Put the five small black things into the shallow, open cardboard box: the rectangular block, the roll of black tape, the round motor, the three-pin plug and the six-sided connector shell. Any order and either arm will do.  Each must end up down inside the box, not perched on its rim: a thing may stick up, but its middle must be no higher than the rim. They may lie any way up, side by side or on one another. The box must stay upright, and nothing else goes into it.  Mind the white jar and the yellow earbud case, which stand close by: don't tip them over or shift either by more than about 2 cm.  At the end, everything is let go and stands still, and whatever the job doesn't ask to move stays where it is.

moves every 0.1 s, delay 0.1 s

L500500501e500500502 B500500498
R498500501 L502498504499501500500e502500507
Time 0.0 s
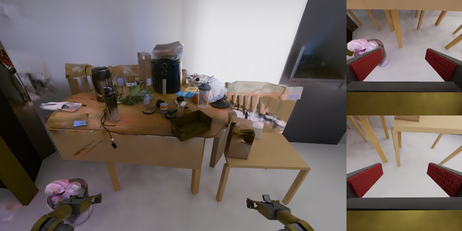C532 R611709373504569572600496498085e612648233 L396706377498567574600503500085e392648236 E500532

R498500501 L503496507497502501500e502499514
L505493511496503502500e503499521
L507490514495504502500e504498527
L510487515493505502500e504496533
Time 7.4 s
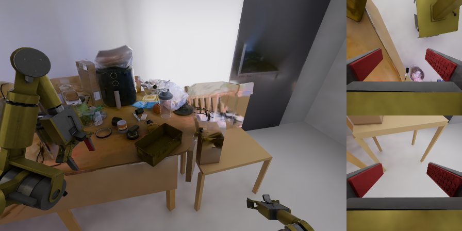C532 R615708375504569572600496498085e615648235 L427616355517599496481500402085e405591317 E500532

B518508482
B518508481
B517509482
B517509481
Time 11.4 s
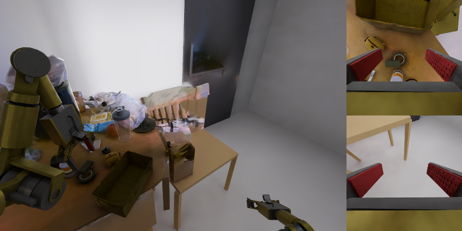C532 R608708375504569572600496497085e608647235 L420615355517599496481500402085e398590317 E500532

hold
hold
hold
E619551
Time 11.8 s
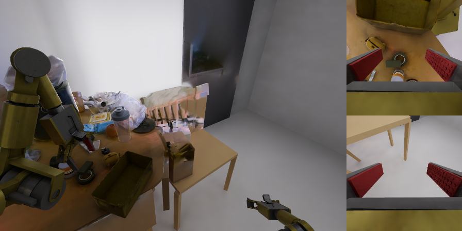C532 R608708375504569572600496498085e608647235 L420615355517599496481500402085e398590317 E503533

E619551
E577521
E521501
hold
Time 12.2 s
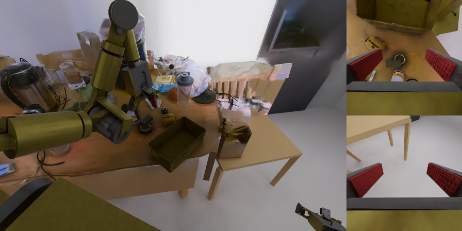C542 R656708318533569564590496457085e599647190 L476615376514599490443500418085e441590350 E523542

hold
L499509511501500502500e497501501
L492531537505499507500e491505502
L479548557508498513500e486509503
L475541547507499512500e488507502
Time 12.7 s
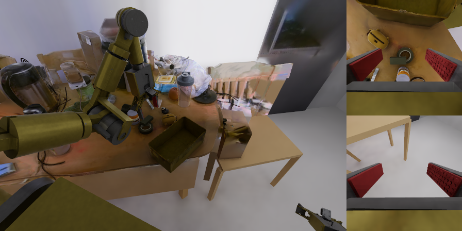C542 R657708318533569564590496457085e599647190 L475623387508600496442501418085e439591351 E524542

L485518520503500506500e495504501
L496504504
hold
hold
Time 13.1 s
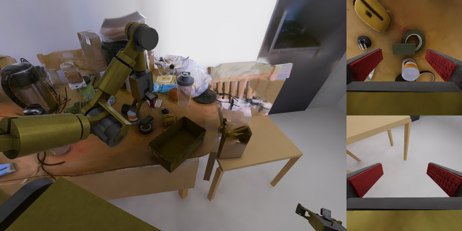C542 R657708318533569564590496457085e599647190 L470631395500600500443500418085e437593351 E524542

hold
L499506500
L499512500
L499512500
L499512501
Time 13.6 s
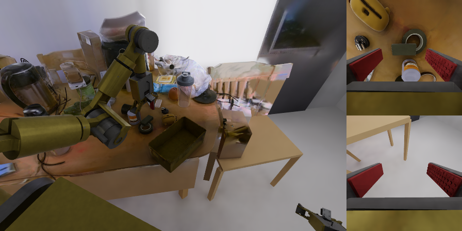C542 R657708318533569564590496457085e599647190 L470633395500600500443500418085e436595351 E524542

L499513501500499500500
L499512500
L499512499
L499513500
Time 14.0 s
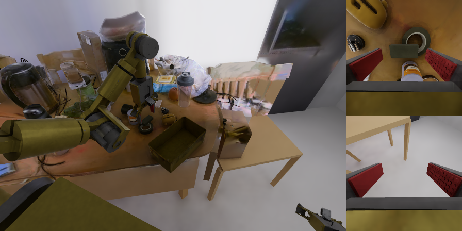C542 R657708318533569564590496457085e599647190 L470639396500600500443500418085e435598350 E524542

L500510500
L500505499
L500503500
L500502500500500500494
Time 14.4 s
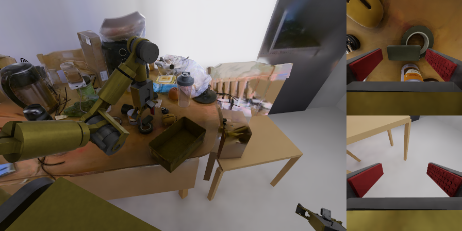C542 R657708318533569564590496457085e599647190 L470642396500600500444500417085e434600349 E524542

L499501500500500500494
L499500500500500500488
L500500500500500500488
L500500500500500500488
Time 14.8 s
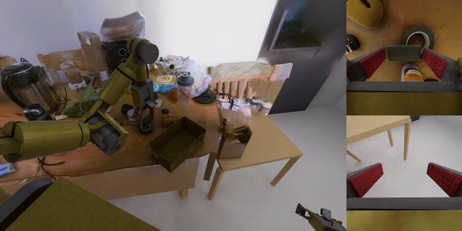C542 R657708318533569564590496457085e599647190 L470642396500600500444500417072e434600349 E524542

L500500500500500500488
L500500500500500500491
L500500500500500500494
L500500500500500500494
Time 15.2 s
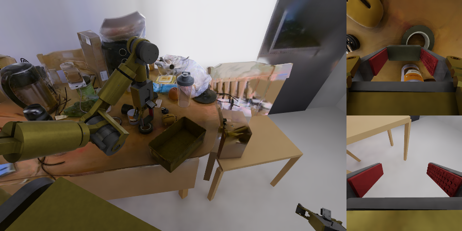C542 R657708318533569564590496457085e599647190 L470642396500600500444500417064e434600349 E524542

L500494500500500500504
L500488500
L501488501
L501488500
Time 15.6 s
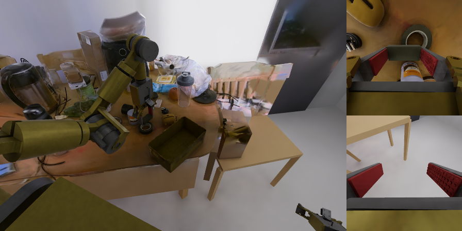C542 R657708318533569564590496457085e599647190 L469640396500600500443500418064e434599350 E524542

L500486500e498489506
L500487500e497490506
L499488501
L500487501
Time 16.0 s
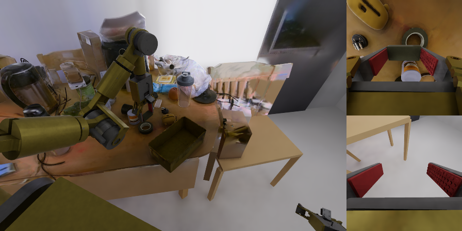C542 R657708318533569564590496457085e599647190 L470635396500600500443500418064e434596351 E524542

L500487501
L500493500
hold
hold
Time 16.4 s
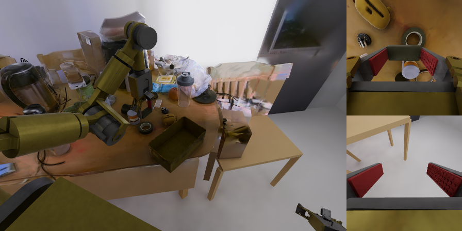C542 R657708318533569564590496457085e599647190 L469631396500600500443500418064e435592352 E524542

hold
L517498493499501498500e507496499
L560491474498505495500e525488495
L600481448496509493500e544478490
L611475426495511493500e552471484
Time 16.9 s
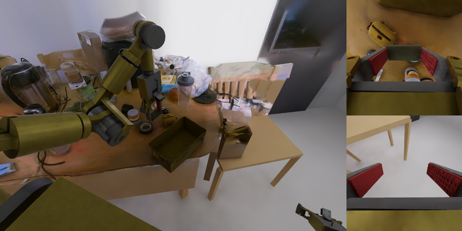C542 R657708318533569564590496457085e599647190 L486628388505600497440501420064e442589350 E524542

L594475422495510495500e546472482
L559483444497507498500e531480486
L523492477499503499500e513491494
L504498496
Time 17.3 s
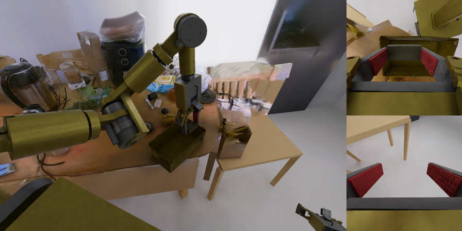C542 R657708318533569564590496457085e599647190 L519620361510599490431500427064e458580345 E524542

hold
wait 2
L498506499
L497512498
L497511498
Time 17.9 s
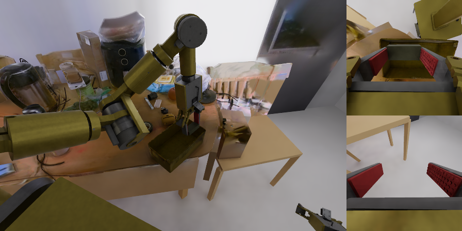C542 R657708318533569564590496457085e599647190 L519621361511599490431500427064e457581345 E524542

L497511498e488503507
L497512498e486504509
L495511500
L497511499
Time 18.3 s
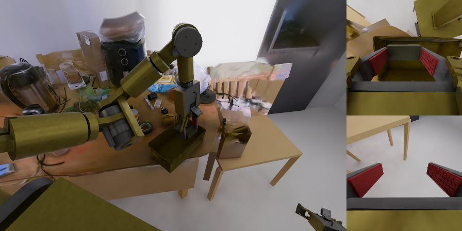C542 R657708318533569564590496457085e599647190 L518625360511599490432500427064e454584346 E524542

L497513498
L497511498e490503505
L497510498e489501507
L495512499
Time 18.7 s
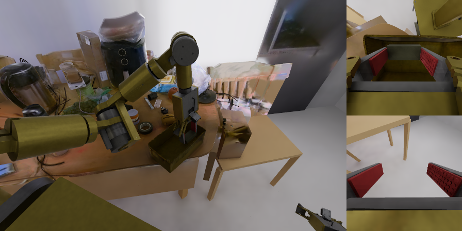C542 R657708318533569564590496457085e599647190 L516631359511599490432500427064e451588347 E524542

L497511498
L498511498500499501500
L497513498
L498511499e490503505
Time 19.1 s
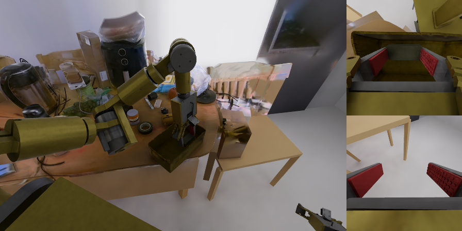C542 R657708318533569564590496457085e599647190 L515635358510599490432499427064e448590348 E524542

L498511499e489501506
L497512500
L499511500
L500511500
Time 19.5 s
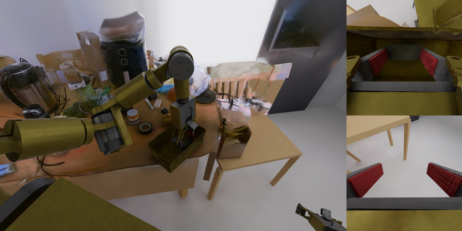C542 R657708318533569564590496457085e599647190 L515640358510599490432499427064e445592349 E524542

L499513500
L499509500
L500504500e494498504
L500503500e494496505
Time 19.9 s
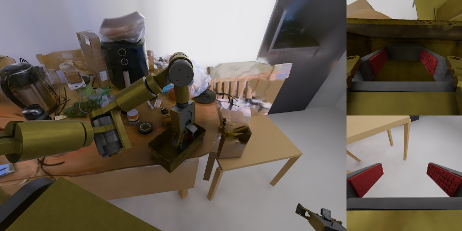C542 R657708318533569564590496457085e599647190 L515644358510599490432499426064e444595348 E524542

L499501501500500500514
L500500500500500500512
L500500500500500500510
hold
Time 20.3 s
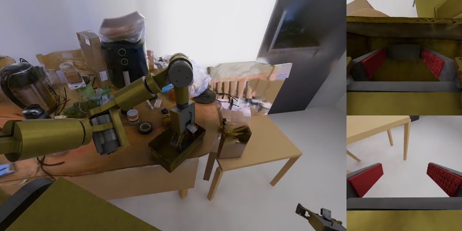C542 R657708318533569564590496457085e599647190 L514645358510599490432499427074e443594349 E524542

hold
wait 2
L500494500
L500488500
L500490500
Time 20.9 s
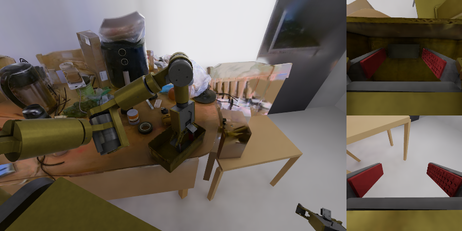C542 R657708318533569564590496457085e599647190 L514644358509599490432499427075e443593350 E524542

L500490500500500500494
L501487500500500500494
L501490500500500500488
L500490500500500500488
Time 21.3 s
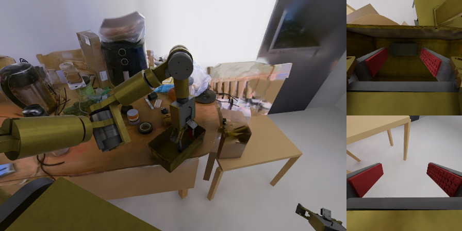C542 R657708318533569564590496457085e599647190 L514639358509599490432499427067e444590350 E524542

L500487500500500500488
L501490500500500500488
L501490500500500500488
L500488500500500500488
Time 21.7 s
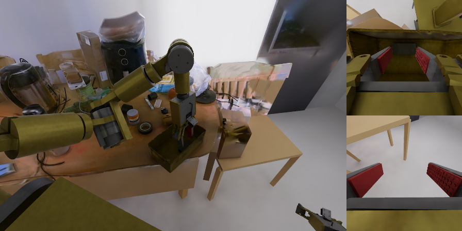C542 R657708318533569564590496457085e599647190 L514634358509599490432499427047e445587351 E524542

L500490501500500499493
L500490501
L500488500
L501490500
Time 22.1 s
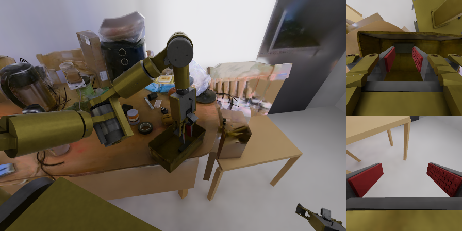C542 R657708318533569564590496457085e599647190 L514630358510599490432499427037e446585351 E524542

L501490500
L500487500
L500490500
L500490500
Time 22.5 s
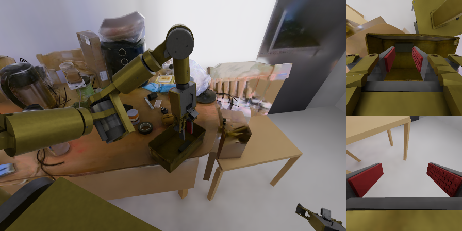C542 R657708318533569564590496457085e599647190 L514625358510599490432500427037e447581351 E524542

L500488500
L501490500
L501496500
hold
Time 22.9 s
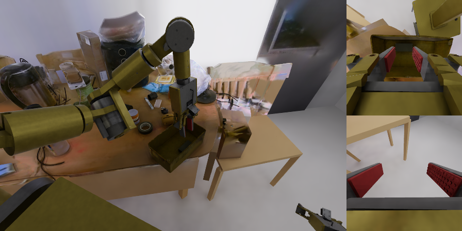C542 R657708318533569564590496457085e599647190 L514621358510599490432500427037e447579352 E524542

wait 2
L477504528501489502500e487505505
L418513582504465507500e456516515
L365518608505448511500e431522518
L411511562503469507500e456513510
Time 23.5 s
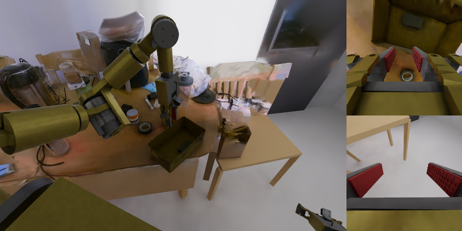C542 R657708318533569564590496457085e599647190 L492624380505600497461499408037e438582355 E524542

L442505531501482504500e473507504
L467502517501489502500e485504502
L488502505500496501500
hold
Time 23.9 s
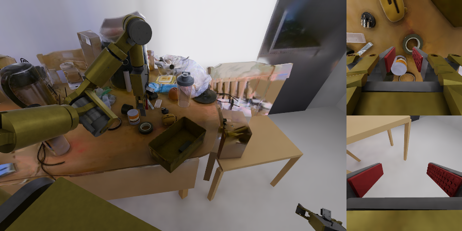C542 R657708318533569564590496457085e599647190 L469626395500600500487500401037e425586358 E524542

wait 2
L501506500
L501512500
L500511499
L500511499
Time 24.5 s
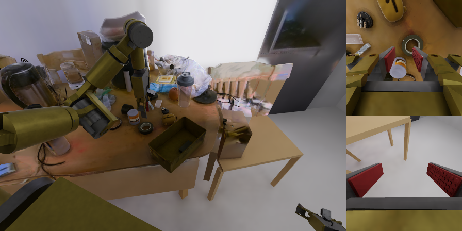C542 R657708318533569564590496457085e599647190 L470629394500600499486499401037e425587357 E524542

L500513499
L500512499
L500512499
L501514499
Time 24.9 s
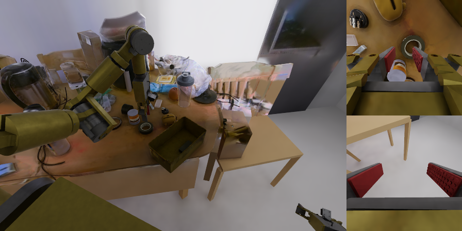C542 R657708318533569564590496457085e599647190 L470634394500600499486499401037e424591356 E524542

L501512499
L500511499
L500513500
L500512500
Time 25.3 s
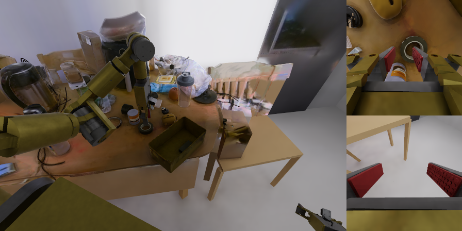C542 R657708318533569564590496457085e599647190 L471639394500600499486499401037e423594355 E524542

L499512500
L499513500
L499510500
L499505500
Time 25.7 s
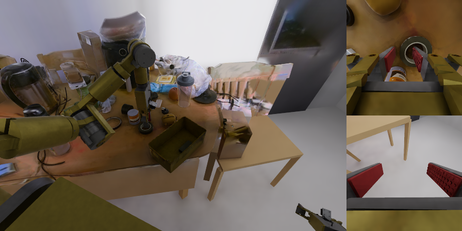C542 R657708318533569564590496457085e599647190 L470644394500600499487499401037e422597354 E524542

L500503500
L500501500501500500494
L500500500501500500494
L500500500500500500488
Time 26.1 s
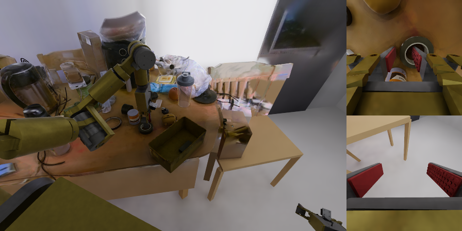C542 R657708318533569564590496457085e599647190 L471645394500600500486500401033e422598354 E524542

L499501500500500500488
L500500500500500500488
L500500500500500500490
L500500500500500500493
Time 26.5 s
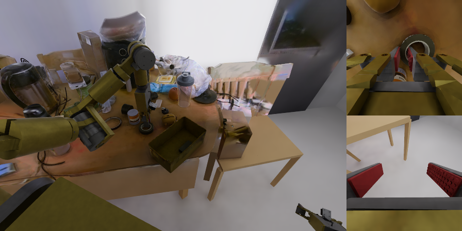C542 R657708318533569564590496457085e599647190 L470645394500600500486500401016e422598354 E524542

L500500500500500500495
L500500500500500500495
L500494500500500500504
L500488500
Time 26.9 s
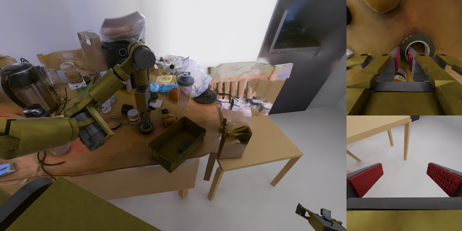C542 R657708318533569564590496457085e599647190 L470645394500600500486500401015e422597354 E524542

L500489500
L500489500
L501487500
L501489500
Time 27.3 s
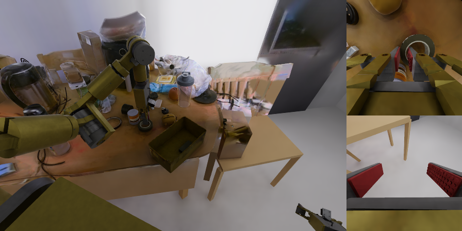C542 R657708318533569564590496457085e599647190 L470640394499600500486500401015e422595355 E524542

L500489500
L500487500
L501489500
L501489500
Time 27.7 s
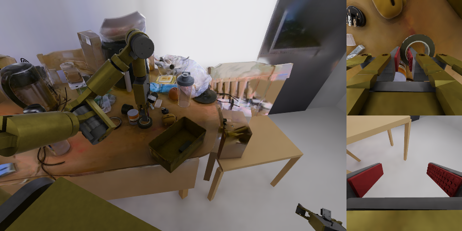C542 R657708318533569564590496457085e599647190 L470635394499600500486500401015e423592356 E524542

L500487500
L500489501
L500489501
L500487500e507494500
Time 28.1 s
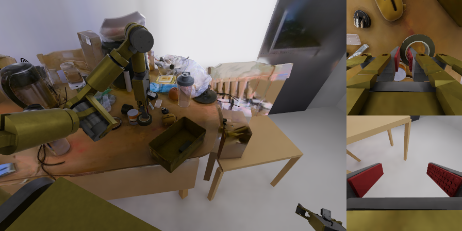C542 R657708318533569564590496457085e599647190 L470631394500600500487500401015e424589357 E524542

L501489500e506496500
L501489500
L500487500
L501489500
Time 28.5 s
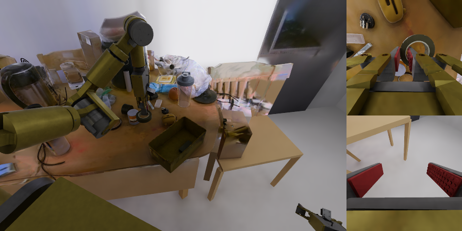C542 R657708318533569564590496457085e599647190 L470626394499600500487500401015e426586357 E524542

L501495500
hold
hold
hold
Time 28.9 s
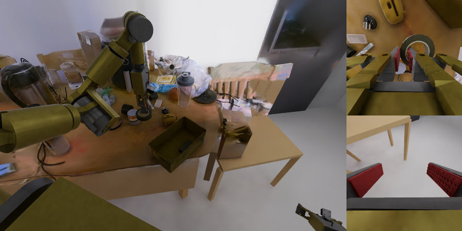C542 R657708318533569564590496457085e599647190 L470624394500600501486500401015e429585357 E524542

L524500482499511499500e512502497
L574499437498535496500e538504489
L601497397498552494500e556505480
L575496408498543496500e547503481
L531498457499519498500e522501490
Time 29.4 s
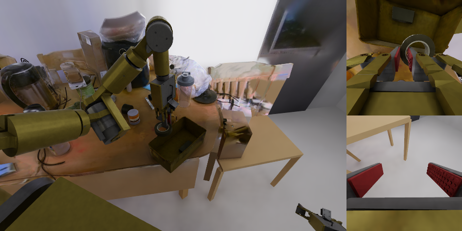C542 R657708317533569564590496457085e599647190 L498623365504600496440500420015e441586353 E524542

L506500492500504499500
hold
hold
hold
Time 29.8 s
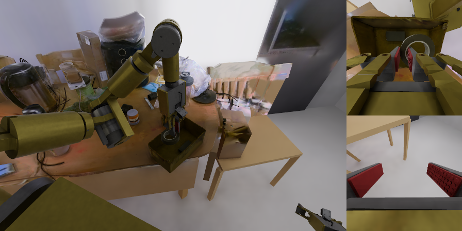C542 R657708318533569564590496457085e599647190 L503623358505600495432500427015e446587350 E524542

hold
L499506498
L497511497
L497510498500501501500
L498510498
L497512497500501500500e490505503
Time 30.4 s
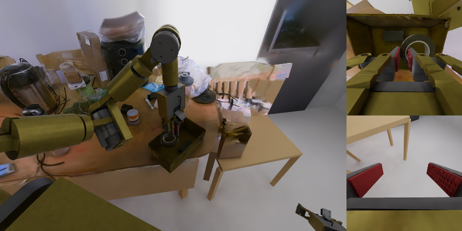C542 R657708318533569564590496457085e599647190 L502626358505600495431500428015e444589350 E524542

L497510498e490503504
L496510499
L497512497500501500500
L498510498
